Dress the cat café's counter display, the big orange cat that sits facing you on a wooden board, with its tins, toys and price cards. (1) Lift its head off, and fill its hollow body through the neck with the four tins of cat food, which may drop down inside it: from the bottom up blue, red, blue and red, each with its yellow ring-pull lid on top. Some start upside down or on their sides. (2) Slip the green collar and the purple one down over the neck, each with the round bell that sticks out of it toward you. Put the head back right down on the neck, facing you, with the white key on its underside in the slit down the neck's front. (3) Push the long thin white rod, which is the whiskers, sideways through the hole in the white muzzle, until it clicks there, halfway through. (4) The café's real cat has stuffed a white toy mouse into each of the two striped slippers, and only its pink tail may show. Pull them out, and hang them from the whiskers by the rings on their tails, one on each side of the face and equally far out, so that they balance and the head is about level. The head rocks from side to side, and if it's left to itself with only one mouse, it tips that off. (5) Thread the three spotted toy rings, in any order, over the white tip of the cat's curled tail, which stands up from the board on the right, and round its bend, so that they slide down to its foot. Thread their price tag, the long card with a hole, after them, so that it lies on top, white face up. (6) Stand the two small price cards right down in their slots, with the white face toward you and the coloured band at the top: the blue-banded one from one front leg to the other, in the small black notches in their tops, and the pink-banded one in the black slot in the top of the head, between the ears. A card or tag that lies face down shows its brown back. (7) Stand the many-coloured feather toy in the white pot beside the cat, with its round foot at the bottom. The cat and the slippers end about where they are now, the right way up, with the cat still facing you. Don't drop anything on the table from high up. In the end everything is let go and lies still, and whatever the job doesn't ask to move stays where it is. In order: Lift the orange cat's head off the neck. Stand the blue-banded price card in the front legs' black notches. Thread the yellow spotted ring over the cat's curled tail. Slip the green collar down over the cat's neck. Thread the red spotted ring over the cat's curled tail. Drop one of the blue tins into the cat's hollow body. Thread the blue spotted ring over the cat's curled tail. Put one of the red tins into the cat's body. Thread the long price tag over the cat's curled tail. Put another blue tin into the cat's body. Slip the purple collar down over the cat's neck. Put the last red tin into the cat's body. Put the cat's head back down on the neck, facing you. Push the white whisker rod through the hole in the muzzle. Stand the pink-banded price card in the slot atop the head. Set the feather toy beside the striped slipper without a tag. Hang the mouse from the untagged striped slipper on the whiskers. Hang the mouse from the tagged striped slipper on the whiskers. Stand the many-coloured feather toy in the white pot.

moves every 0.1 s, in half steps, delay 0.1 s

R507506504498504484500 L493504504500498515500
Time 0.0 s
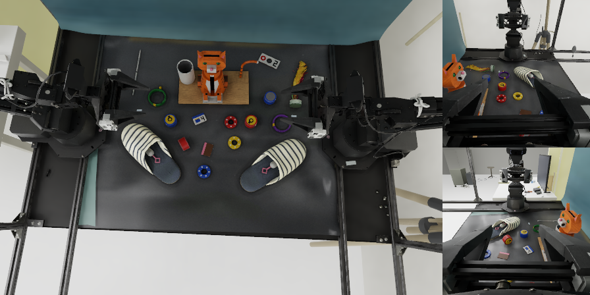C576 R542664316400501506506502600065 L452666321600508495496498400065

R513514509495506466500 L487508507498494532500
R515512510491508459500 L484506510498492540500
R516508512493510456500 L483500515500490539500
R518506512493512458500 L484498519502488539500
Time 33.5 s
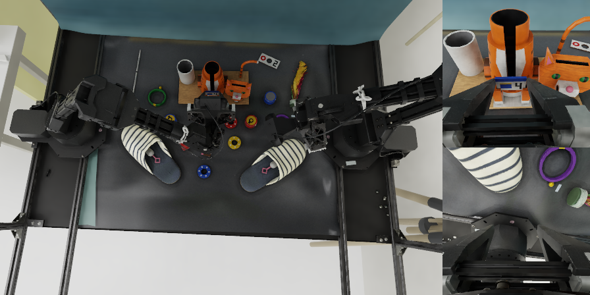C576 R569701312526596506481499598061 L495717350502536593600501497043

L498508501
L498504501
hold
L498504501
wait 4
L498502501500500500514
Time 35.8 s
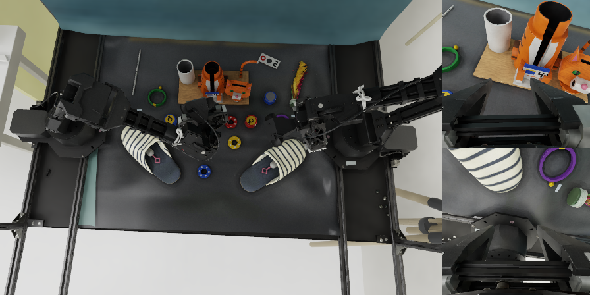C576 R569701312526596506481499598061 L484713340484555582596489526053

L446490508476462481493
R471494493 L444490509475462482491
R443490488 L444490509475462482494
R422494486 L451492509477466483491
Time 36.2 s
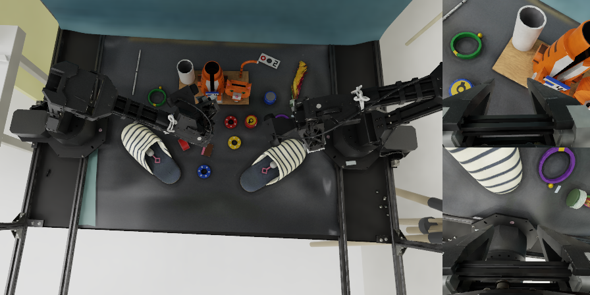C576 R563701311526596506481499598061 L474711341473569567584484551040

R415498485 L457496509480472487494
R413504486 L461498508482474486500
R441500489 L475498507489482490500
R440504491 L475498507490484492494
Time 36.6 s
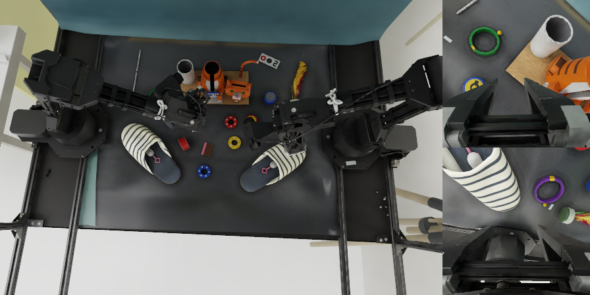C576 R552701309527596506481499598061 L469711342470576557576483562036

R429506488 L470498506487480491494
R417510485 L465498507482476488500
R441504489 L475498509487482491500
R441504489 L475500507487482491495
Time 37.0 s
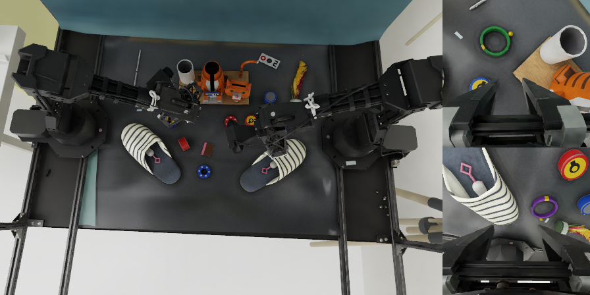C576 R540704307527596507481499598061 L464710343469583547568484572030

R431506489 L470502504485480491495
R418512487 L464502505485476490500
R444504490 L475502507490482492500
R442504491 L474502505488482493500
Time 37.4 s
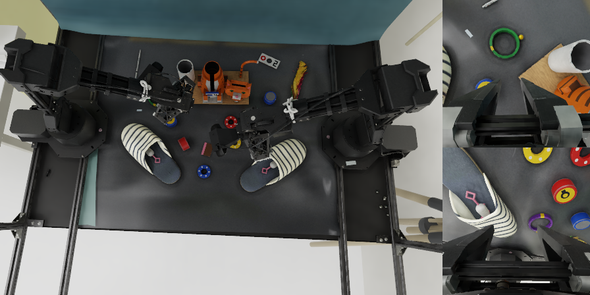C576 R530707306527596507481499598061 L460710344469587539559486579026

R431506489 L470504504485480491500
R419512490 L465504507482474488500
R444504492 L475504507488482493500
R445508496 L474506505488482493500
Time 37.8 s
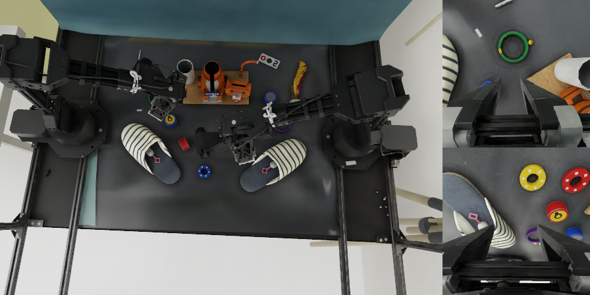C576 R519710305528596507481499598061 L455710345471591528549489586026

R435514497 L472510503487480491500
R428520501 L470510506485476490500
R447512502 L477510506488482493500
R475512515 L476512504488480493500
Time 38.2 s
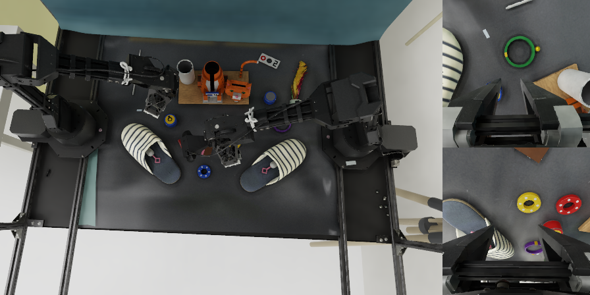C576 R510715304528596507481499598061 L451711345473595519540493591026

R490514525 L472514503485478491500
R496516532 L472514505485476490500
R501512529 L478512504488482493500
R501500518 L486518502493490498500
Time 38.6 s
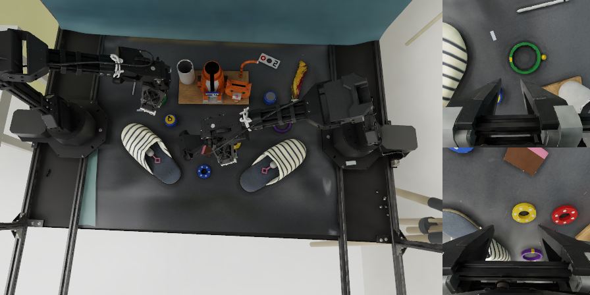C576 R509719307527596506481499598061 L447712346477597509529497596026

R499494511 L492522500496496499500
R498490509 L494524500
R500492508 L492526502
R498490509 L492526502
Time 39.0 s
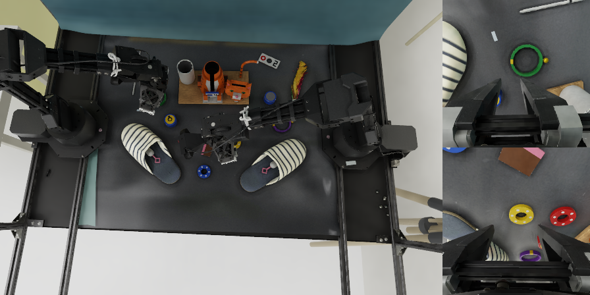C576 R509720307527596506481499598061 L446714346479597509528498596026

R500490508 L490528503
R498488507 L490526503
R498488507 L492518502
R499488502 L494514502
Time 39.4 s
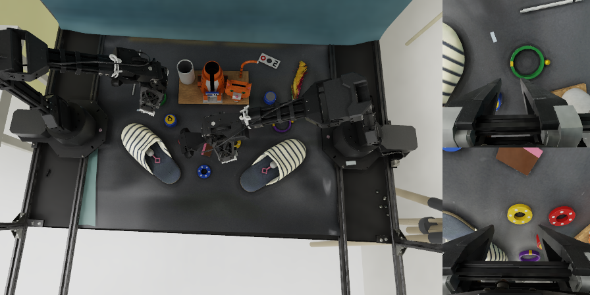C576 R509720308527596506481499598061 L446717346479597508528498596026

R498490501 L494512502
R499494498 L492512502
L494512502
L494512502
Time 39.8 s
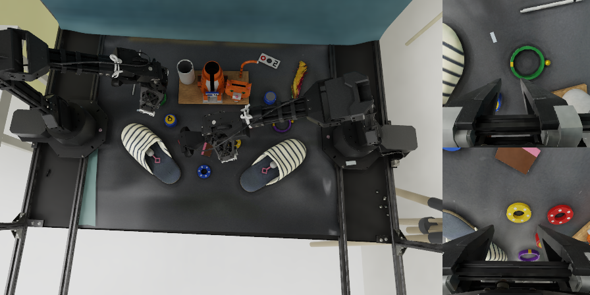C576 R509719308526596506481499598061 L446718346478597508527498596026

L494508502
L496504501
hold
hold
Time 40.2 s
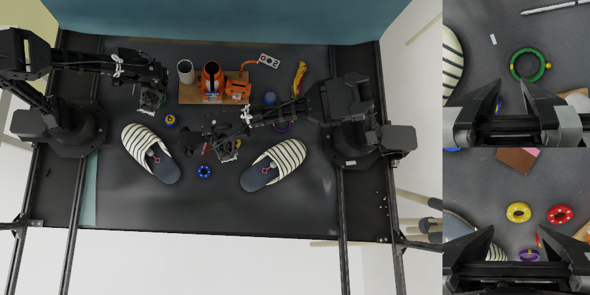C576 R509719308526596506481499598061 L445718347478597507527499596026

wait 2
R509520504
R515534509
R518538512
R511528511
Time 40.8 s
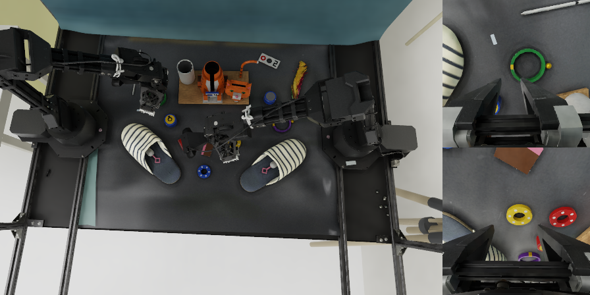C576 R511723309526596506480499598061 L445718347478597507527499596026

R508526508
R505524505
R507524504
R507524504
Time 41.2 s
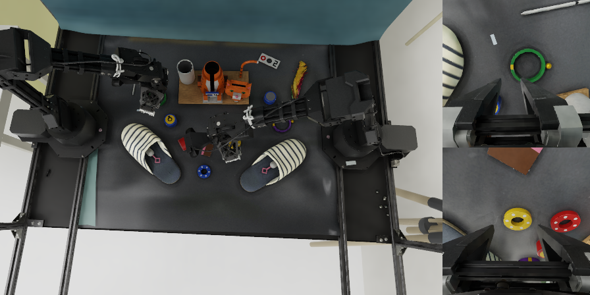C576 R512726310525597506481499598061 L445718347478597507527499596026

R507526504
R507526504
R507528504
R508526506
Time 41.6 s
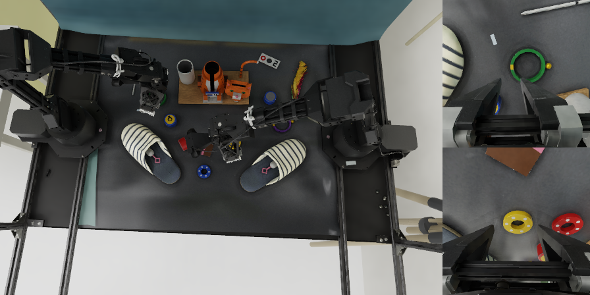C576 R513728310524597506480499598061 L445718347478597507527499596026

R507522504
R505518503
R505516503
R505516503
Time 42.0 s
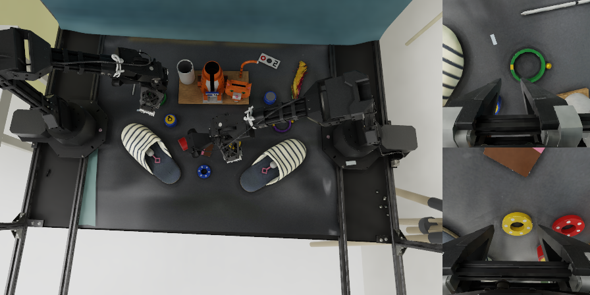C576 R513730310524597506481499598061 L445718347478597507527499596026

R502510501
R502508501
R502504499
hold
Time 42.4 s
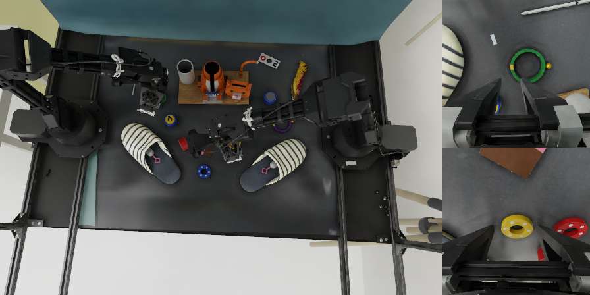C576 R514731310526596506481499598061 L445718347478597507527499596026

hold
R500500500502500501470
R502502499502500499470
R501500498500500500482
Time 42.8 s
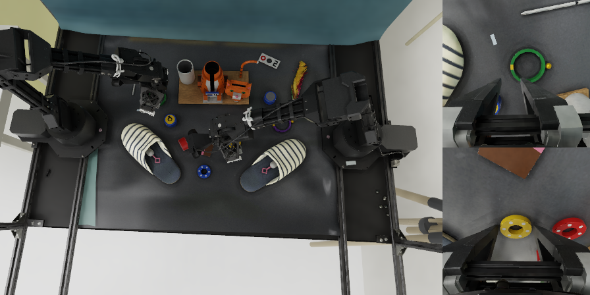C576 R513731311525596507480498598043 L445718347478597507527499596026

R501500498500500500488
R501500498500500500488
R501500498500500500488
R505470505499500511490
R512440513497502521490
R519428532497504536490
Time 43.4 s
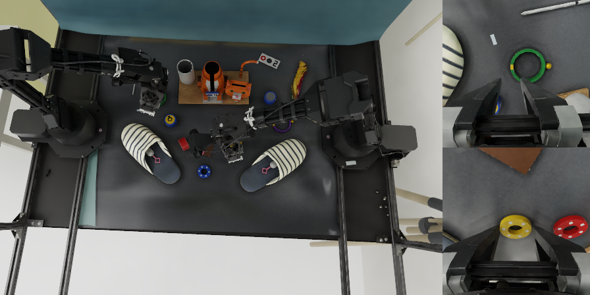C576 R516727312519598506481498598043 L445718347478597507527499596026

R527434549495506545490
R536450559494506549490
R539460562494508549490
R541466562494508547490
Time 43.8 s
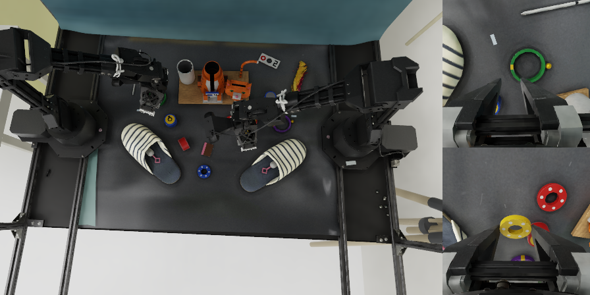C576 R524720321492600502485496599043 L445718347478597507527499596026

R541470562496508547490
R540470564496508549490
R538468564494508549490
R536470567494510549490
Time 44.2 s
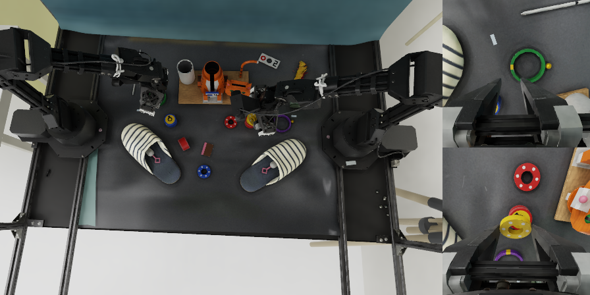C576 R533715331464593499487496599043 L445718347478597507527499596026

R535470569494512547490
R535472569492512548490
R534474572492514548490
R530474575490518548490
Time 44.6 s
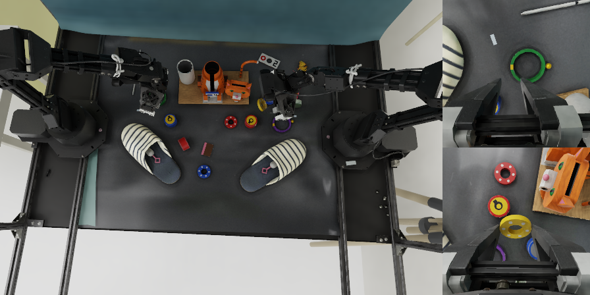C576 R539712341442582498489495599043 L445718347478597507527499596026

R528474573488516547490
R526478574486514547490
R524480574486514549490
R519482578486512549490
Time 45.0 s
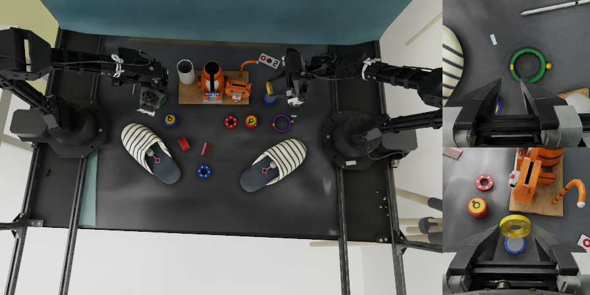C576 R545708355420559499496497600043 L445718347478597507527499596026

R514484577486510547490
R506490552488508534490
R497488550493506529490
R492490548495504528490
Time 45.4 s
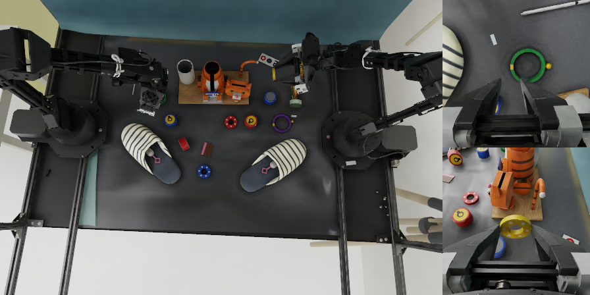C576 R547708364409542499500502600043 L445718347478597507527499596026

R495490553495506528490
R496492547496506524490
R487494530498502515490
R482496519498502509490
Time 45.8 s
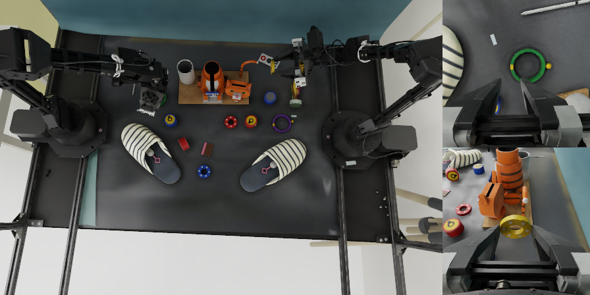C576 R546707369405533500502504600043 L445718347478597507527499596026

R480498511
R477500506
R477498506
R477498506
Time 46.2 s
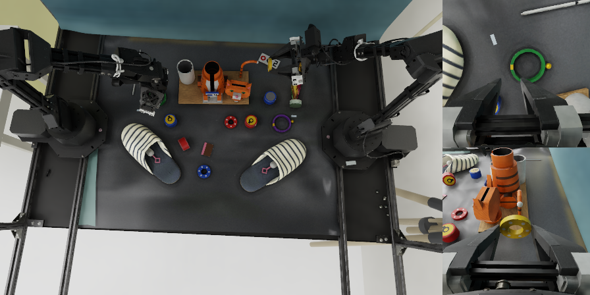C576 R543708370405532501503505600043 L445718347478597507527499596026

R481500507
R487498506
R491498506
R493498504
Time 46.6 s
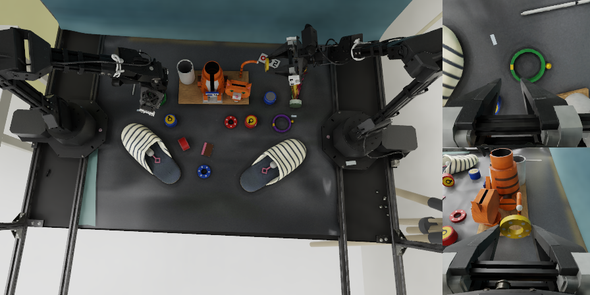C576 R542708371405532501503505600043 L445718347478597507527499596026

R493496506
R495496503
R495496503
R496496501
R496498501
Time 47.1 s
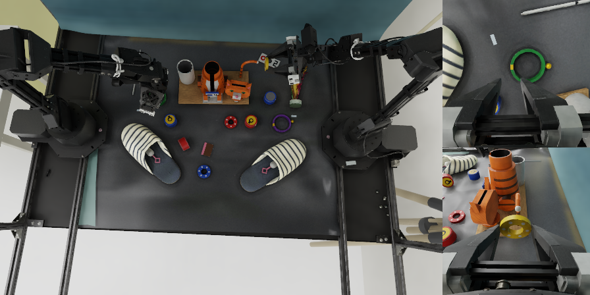C576 R541708371405531501503504600043 L445718347478597507527499596026

hold
hold
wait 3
R484496502502498499490
R469492506
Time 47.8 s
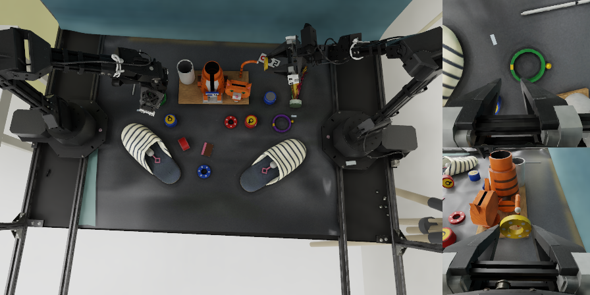C576 R540707372405530501502503600043 L445718347478597507527499596026

R460494506
R459496503501500498490
R462490504503502487490
R464484503502502477490
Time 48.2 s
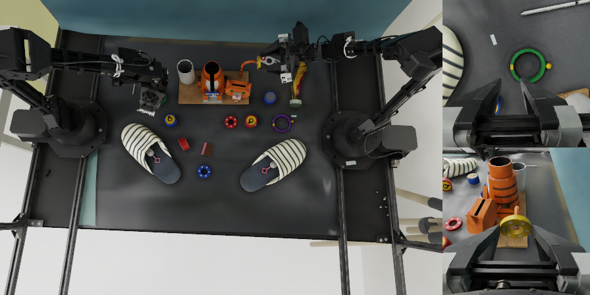C576 R533707372406533500501503600043 L445718347478597507527499596026

R468482502504502468490
R474486503506500461490
R479492506507500457490
R479492508507500457490
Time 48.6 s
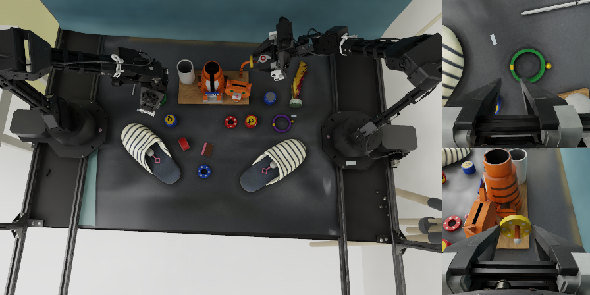C576 R528705371416554500502505600043 L445718347478597507527499596026

R482500509509500454490
R484508510509498454490
R486504510510498460490 L500520500
R489504511510498466490 L500538500
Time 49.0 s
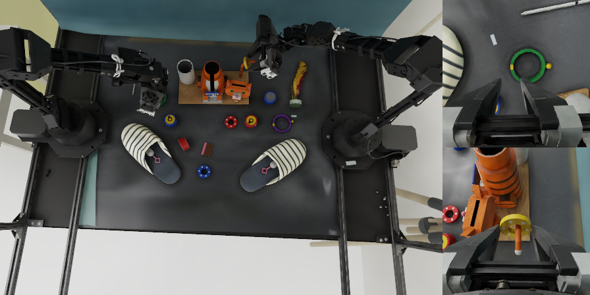C576 R525706371434575499503504600043 L445719347478597507527499596026

R491502513509498473490 L496546501501498502500
R493500512507498481490 L494536502
R494498510507500486490 L492530502
R495498512505502486490 L490526501
